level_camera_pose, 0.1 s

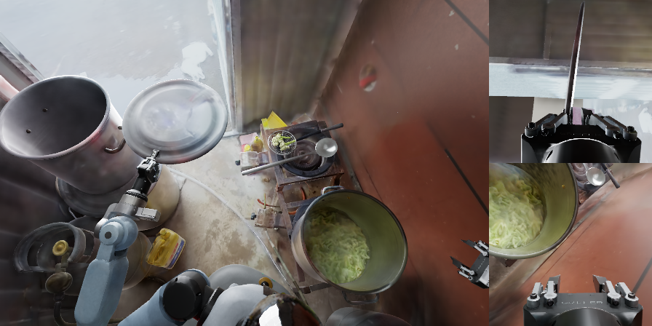R 572 681 78, 21 85 48, 43 -52 74, 50. L -288 713 411, 24 2 97, 0 100 -2, 14. Camera 1155, 0 90 44, 100 0 0
R643670270521585548543448574050 L428678353524502597500600498014

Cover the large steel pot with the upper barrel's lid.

L444680351539498592501600501000
